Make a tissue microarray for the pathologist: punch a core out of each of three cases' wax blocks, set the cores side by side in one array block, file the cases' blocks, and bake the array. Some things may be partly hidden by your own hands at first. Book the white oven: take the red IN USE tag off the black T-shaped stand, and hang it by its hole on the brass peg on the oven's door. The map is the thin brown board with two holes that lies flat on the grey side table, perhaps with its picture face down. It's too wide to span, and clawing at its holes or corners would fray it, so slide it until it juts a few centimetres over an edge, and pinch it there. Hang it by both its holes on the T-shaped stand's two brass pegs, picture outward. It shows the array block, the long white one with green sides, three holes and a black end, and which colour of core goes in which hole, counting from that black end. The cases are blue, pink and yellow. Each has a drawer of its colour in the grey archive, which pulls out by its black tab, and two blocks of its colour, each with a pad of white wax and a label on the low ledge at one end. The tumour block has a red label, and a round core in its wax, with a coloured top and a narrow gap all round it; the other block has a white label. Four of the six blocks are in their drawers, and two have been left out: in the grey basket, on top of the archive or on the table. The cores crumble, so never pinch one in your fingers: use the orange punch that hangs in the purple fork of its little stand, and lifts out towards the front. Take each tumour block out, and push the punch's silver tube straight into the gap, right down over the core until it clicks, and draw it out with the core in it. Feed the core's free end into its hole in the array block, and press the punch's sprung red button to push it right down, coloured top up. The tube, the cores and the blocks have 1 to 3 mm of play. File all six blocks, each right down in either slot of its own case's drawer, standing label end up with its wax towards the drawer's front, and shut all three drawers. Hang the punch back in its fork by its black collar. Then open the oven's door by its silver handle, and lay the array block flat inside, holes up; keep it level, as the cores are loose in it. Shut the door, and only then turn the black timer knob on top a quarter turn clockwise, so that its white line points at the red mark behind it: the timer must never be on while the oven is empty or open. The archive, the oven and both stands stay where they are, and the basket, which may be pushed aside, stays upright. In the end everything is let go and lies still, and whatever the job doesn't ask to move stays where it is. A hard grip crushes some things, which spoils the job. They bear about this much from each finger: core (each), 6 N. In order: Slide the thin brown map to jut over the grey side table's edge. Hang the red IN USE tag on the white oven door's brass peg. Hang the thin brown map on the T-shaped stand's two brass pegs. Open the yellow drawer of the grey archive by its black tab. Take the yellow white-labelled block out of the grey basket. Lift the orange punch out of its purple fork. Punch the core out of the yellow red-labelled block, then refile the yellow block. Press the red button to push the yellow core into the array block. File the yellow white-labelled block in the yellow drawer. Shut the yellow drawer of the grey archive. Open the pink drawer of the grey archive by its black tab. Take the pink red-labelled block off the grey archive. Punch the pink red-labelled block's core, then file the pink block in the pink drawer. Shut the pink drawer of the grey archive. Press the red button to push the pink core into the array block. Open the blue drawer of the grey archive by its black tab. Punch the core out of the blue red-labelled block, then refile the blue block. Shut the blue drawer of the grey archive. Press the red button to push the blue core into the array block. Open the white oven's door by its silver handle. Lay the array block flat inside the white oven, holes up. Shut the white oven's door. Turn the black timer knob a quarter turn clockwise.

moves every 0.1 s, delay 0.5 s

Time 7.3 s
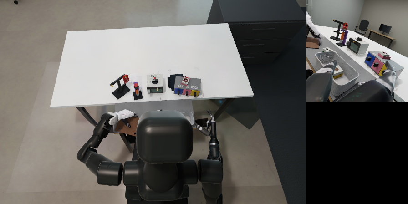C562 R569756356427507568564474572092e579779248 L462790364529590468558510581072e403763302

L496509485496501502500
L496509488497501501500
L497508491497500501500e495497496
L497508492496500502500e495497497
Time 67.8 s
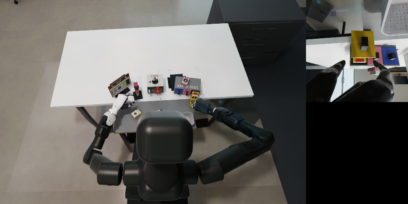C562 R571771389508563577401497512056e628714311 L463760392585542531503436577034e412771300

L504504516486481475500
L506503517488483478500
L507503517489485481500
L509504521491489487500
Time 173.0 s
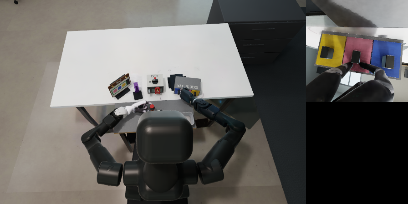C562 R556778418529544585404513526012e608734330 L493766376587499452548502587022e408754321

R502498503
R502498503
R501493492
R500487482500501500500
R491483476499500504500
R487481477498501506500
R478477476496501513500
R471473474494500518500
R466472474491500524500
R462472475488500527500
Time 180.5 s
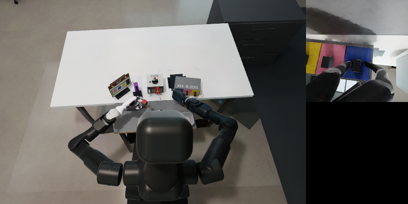C562 R542782418523552582403509522026e599736335 L482744374596503474527487596022e395748312

R500500500500500500492
R501500500500500500492
R499501485
R497502470
R497501475
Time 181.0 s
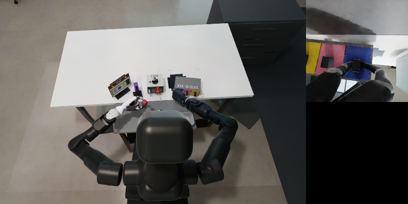C562 R542782418523552582403509521014e600736335 L482744374596503474527487596022e395748312

R497502473
R497502467
R496501475
R497502474
R497501469
R496500475
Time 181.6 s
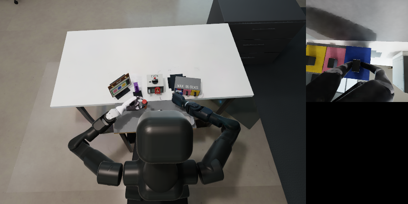C562 R541782410523552582403509522014e603737332 L482744374596503474527487596022e395748312

R498501484
R500501489
R499501492
R500501496
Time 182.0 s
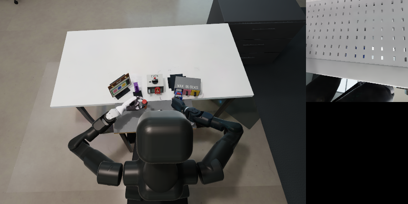C562 R540782399523552582403509522014e606738329 L482744374596503474527487596022e395748312

R500501498500500500522
R500500499500500500522
R500500499500500500514
hold
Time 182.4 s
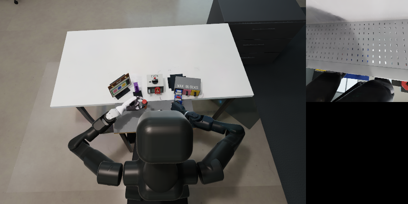C562 R539782394523553582403509522014e608739326 L482744374596503474527487596022e395748312

hold
hold
hold
R499489495
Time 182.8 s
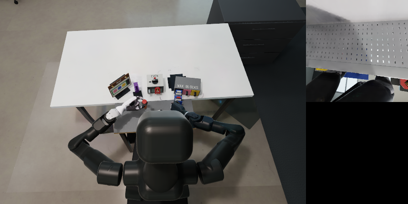C562 R539782393522553582403508521023e608739326 L482744374596503474527487596022e395748312

R497479489
R497480486498498502533
R498485488496497504533
R502493490495499503518
R502496492496499502505
R501497493496499503500
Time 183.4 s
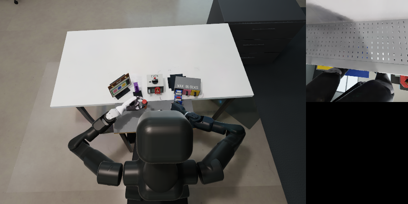C562 R539780392523552582403508522024e609739326 L482744374596503474527487596022e395748312

R501498494497499502500
R501499497
hold
hold
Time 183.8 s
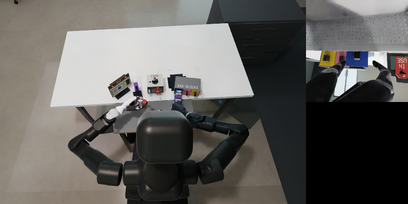C562 R538775387519557580402505520054e612735325 L482744374596503474527487596022e395748312

hold
hold
hold
hold
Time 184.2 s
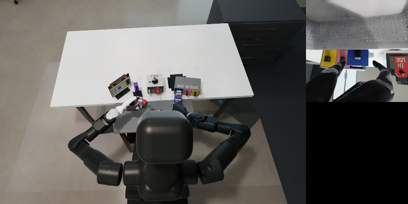C562 R538775385517559579402504519055e613734325 L482744374596503474527487596022e395748312

hold
R502489508499500501500
R504478516498499502500
R507479531498499504500
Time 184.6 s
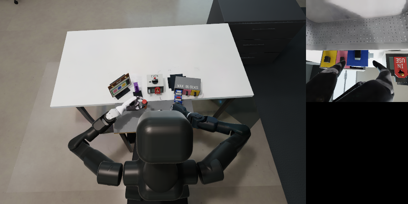C562 R538775385517560578402504519055e613734325 L482744374596503474527487596022e395748312

R509489538497499504500
R509497532497500502500
R505505523
R502511516e493497508
R500515511e493498508
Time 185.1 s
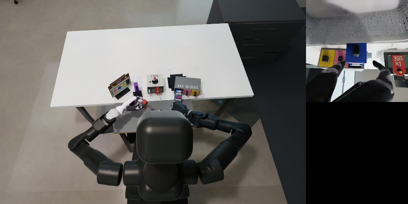C562 R538771388513564576401501516055e613731326 L482744374596503474527487596022e395748312

R501511510
R500505510
R500507508
R499507507
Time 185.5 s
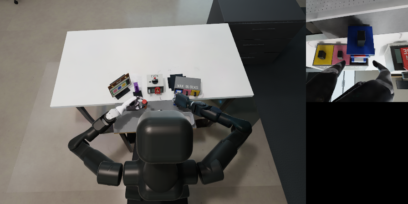C562 R541772398511567573401499516055e612728329 L482744374596503474527487596022e395748312

R500507506
R499506505e496496506
R500507506e495496506
R499502506
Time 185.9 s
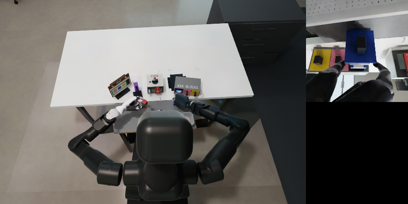C562 R541776401511567573401499516055e610728330 L482744374596503474527487596022e395748312

R498498505
R498499502
hold
hold
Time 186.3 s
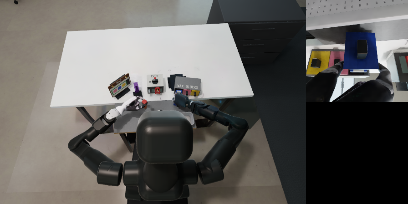C562 R542779403511567573401500515055e609728331 L482744374596503474527487596022e395748312

hold
hold
hold
R500500500499499500460
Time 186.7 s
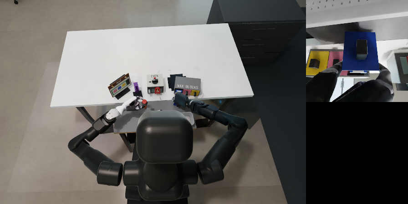C562 R542779404511567574401499515055e608728332 L482744374596503474527487596022e395748312

R500500500500499500460
R501500500500500500464
R501501500500500500463
R501501500500500500463
hold
R500485500
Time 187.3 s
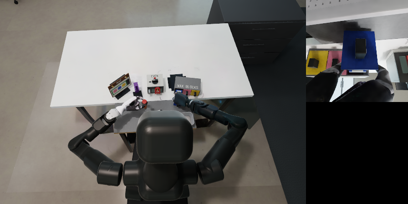C562 R541779404510567574401499515043e608728333 L482744374596503474527487596022e395748312

R500471501
R500460502
R500457503
R501458503
R502459503e504468502
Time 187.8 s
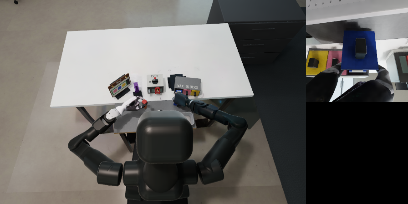C562 R541779404510567573401499515043e608727333 L482744374596503474527487596022e395748312

R492467501499503505490e500476505
R482473500497504509490
R474485497493506514490
R469496494488507518490
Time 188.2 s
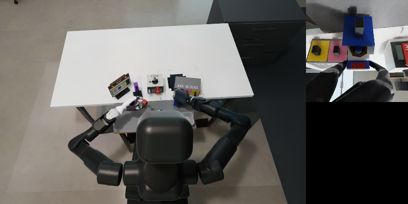C562 R541768404510568573401499515043e609720333 L482744374596503474527487596022e395748312

R467505493484509521490
R467511492481511522490
R468515490479511522490
R468516489478511522490
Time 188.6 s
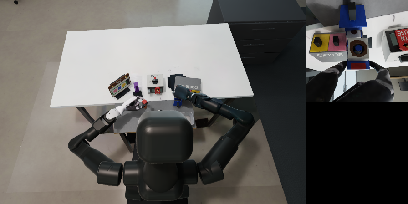C562 R538758403508573568402492520043e609714334 L482744374596503474527487596022e395748312

R469518488477511521490
R469520487476510520490
R469521486475509519490 L504497499500506501490
R469522485474509518490 L509494499501513502490e505488518
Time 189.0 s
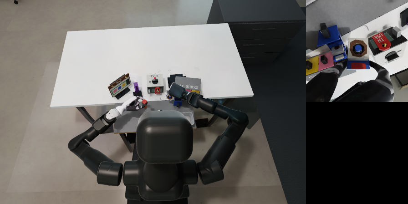C562 R526758401493586550412471537043e605720337 L482744374596503474527487596022e395748312

R468522484473508517490e475537498 L510493501502515502490
R467521482472507516490e473538496 L510492503503515502490
R466521481474506515490 L507502503502509501490
R468520480477504513490 L505510503501503500490
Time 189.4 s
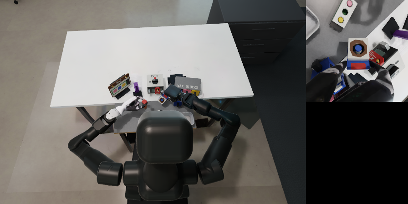C562 R515763396473594523429465561043e599730338 L483744374596503472528488595022e395748312

R470516483483503509490 L503516502
R471513486489502506490 L503517501
R480507491494500504490 L502511500
R489502495498500503490 L502505498
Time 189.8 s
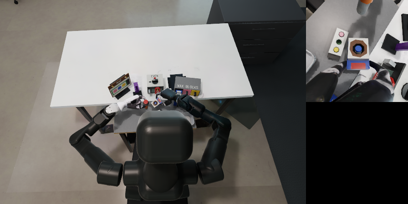C562 R505770391454588494444476579043e591741338 L485743374590506456545488589022e397745318

R497499499 L502502498
L502501498
L502501498
L501501498
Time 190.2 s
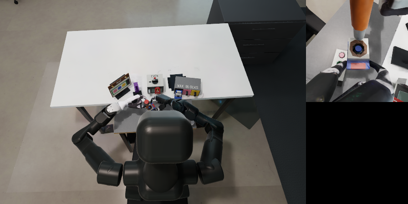C562 R495776385445580478449488585043e584749337 L485747376589507455546487588022e399746319

hold
hold
hold
hold
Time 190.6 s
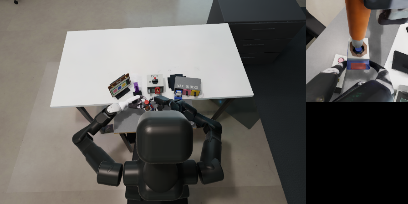C562 R493776384443579477449488585043e582750337 L485748376589507455546487588022e400747319

L500500503501499499490
L499500505501498497490
L500501504
L499501503
hold
L499499502
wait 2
L500500501
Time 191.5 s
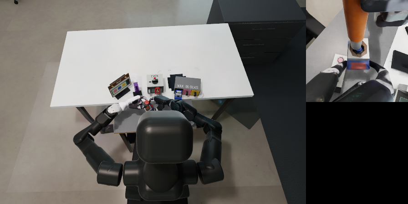C562 R493776385443579477450488586043e582750336 L486748376589505455545485588022e401748319

L500501500
L500503500
L500504500
L500505500
L500505500
L501506501
L501506501
L501507501
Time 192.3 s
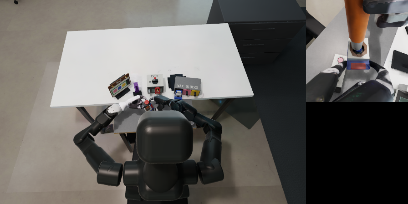C562 R493776385443579477450488586043e582750336 L486749376590505456544485588022e401748319

L501508500e506509497
L501507500e506510497
L500506500
L500508500
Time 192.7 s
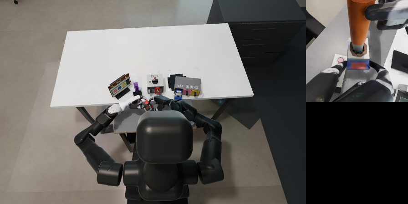C562 R493776385443579477450488586043e582750336 L485750377590505456544485589022e402749319

L501507500
L501509500
L500510501
L500508500
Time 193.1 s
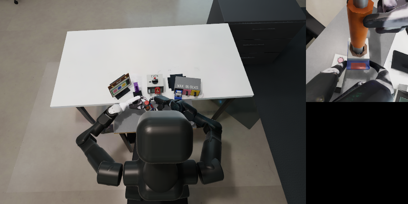C562 R493776385443579477450488586043e582750336 L486752377590505456544484588022e403752319

L500505500e505507497
L500505500e504506497
L500505500
L500505500
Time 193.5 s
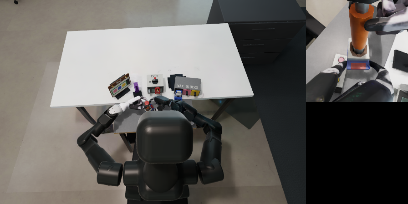C562 R493777384443579477450489586043e583750336 L486754378590505456544484588022e404753318

L500504500
L499504500
L500500500500500500490
hold
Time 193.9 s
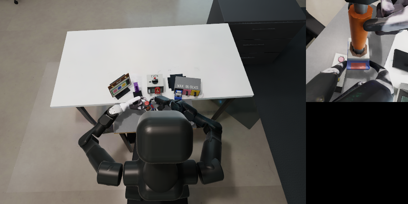C562 R494777385443579477450489586043e583750336 L486754378590505456544483588022e405755318

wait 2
L499492500
L499483501
L499479499
L499478497
R501502501 L500477496
R501502500 L500476496
L494475503
R501502500 L487474510
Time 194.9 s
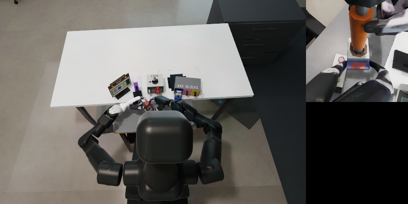C562 R493777384443579477450488586043e583750336 L486754378590504456544486589022e405754318

R501502500 L489481509
L495488505
L499493501
L500494500
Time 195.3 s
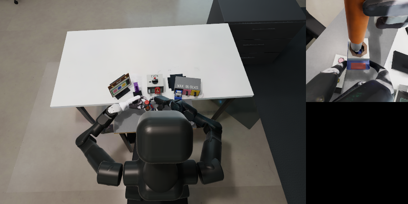C562 R493776384443579477449488585043e583750336 L486748376589504455545486588022e402751318

L500494500
L500493500
L500495500
L500497500
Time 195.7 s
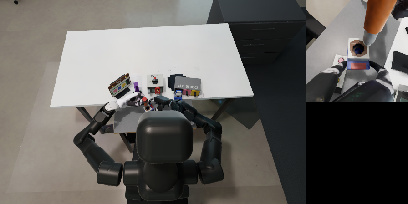C562 R493776384443579477449488585043e583750336 L483743379590504456544485588022e401749319

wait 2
R505498511505499497490 L507501498
R510495522510498495490 L515504496499501500490
R513490530518496493490 L519507495498502501490
R514486533524495491490 L520508495497502501490
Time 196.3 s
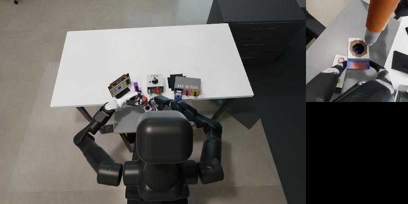C562 R493776384443579477449488585043e583750337 L483742379590504456544485588022e401748319

R515484529527493488490 L518508496497502501490
R515482527528492486490 L517509497497503501490
R514480523528490485490 L517511498496504500490
R514480519528489484490 L517512498495504500490
R515481514526488482490 L516513498495504501490
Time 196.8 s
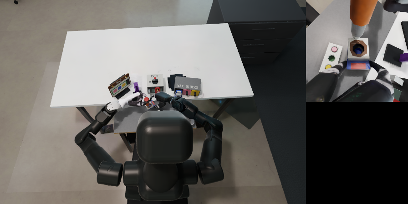C562 R496775392449585489445477581043e583746338 L486743378589504455545486588022e403749320

R518483510524487480490 L514513498495504501490
R521483507523486479490e514476503 L512514500495504500490
R524484505522487478490e515474501 L511515500496504500490
R528488502517489479490 L510517500496503500490
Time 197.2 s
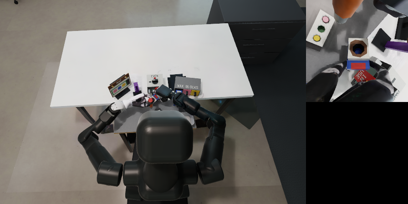C562 R501770402465592519431461561043e586739342 L492746377588503452548490587022e406751322

R530489500514489479490 L508518499497503501490
R537484506510493484490 L506520498497503501490
R543480510507496490490 L504521498497502501490
R553480511504499495490e528466487 L504514498
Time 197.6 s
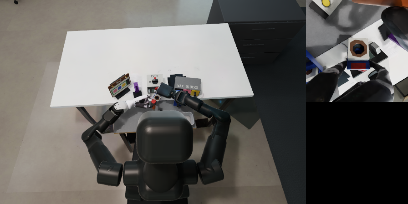C562 R508766405484588545412467534043e590730343 L496752377585500448552496585022e410752325

R560482508e531466483 L503507498
R557491503501503498490 L502503498
R548498497502503499490 L502503498
R528513494 L502502498
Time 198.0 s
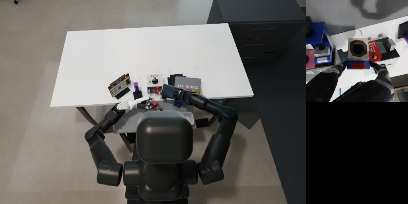C562 R519763405497582558403485516043e597721342 L498758378583499445555500583022e413754326

R514522495e505499496 L502502498
R504524496e498499502 L501502498
R501519499 L501501499
R497510503
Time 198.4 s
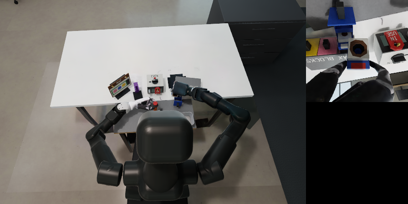C562 R537758407498580561402486515043e606712337 L498760378583499445555502583022e414754326

R499513502
R500515500
R500516500
R499510500e496500503
